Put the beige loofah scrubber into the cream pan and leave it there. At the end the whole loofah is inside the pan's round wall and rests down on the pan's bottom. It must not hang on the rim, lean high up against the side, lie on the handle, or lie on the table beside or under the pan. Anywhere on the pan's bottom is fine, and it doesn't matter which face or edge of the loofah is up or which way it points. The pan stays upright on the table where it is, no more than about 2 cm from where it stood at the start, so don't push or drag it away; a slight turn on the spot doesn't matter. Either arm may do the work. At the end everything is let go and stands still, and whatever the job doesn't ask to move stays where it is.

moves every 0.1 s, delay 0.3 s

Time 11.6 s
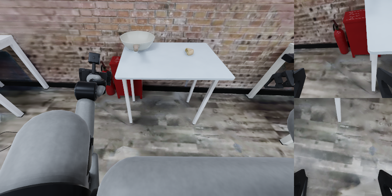C546 R657590360496588547600499510089e623550263 L440586380480535592597522512089e455600260

R497501500 L502498500
L502498500
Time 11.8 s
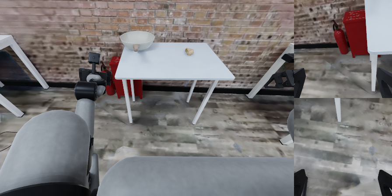C546 R656590360496588547600499510089e623550263 L440586380480535592597521512089e455600260

L501498501
hold
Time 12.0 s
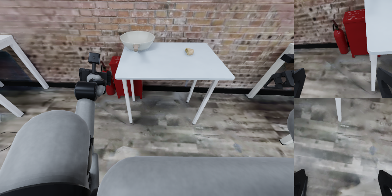C546 R656591360496588547599500510089e623550263 L441586380481535592597521512089e455600260

hold
B504502500
B509504500
B513506500
B516508500
B517509500
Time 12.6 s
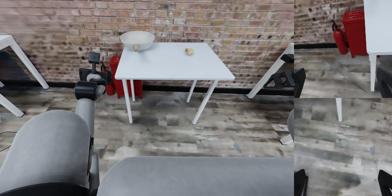C546 R656591361495588547599500510089e623550264 L441586380481535592597521512089e455600261

B518509500
B518509500
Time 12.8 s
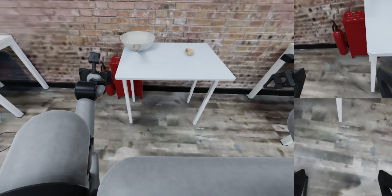C546 R656591361495588547599500510089e623550263 L441586380481535592597521512089e456600261

B518509500
B518509500
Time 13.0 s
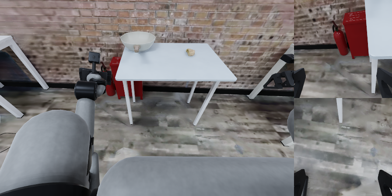C546 R656591360495588547599500510089e623550263 L441586380481535592597521512089e456600261

B517509500
B517509500
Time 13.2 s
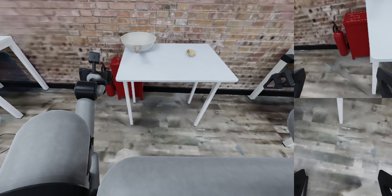C546 R656591360495588547599500510089e623550263 L441586380481535592597521512089e456600261

B517508500
B518508500
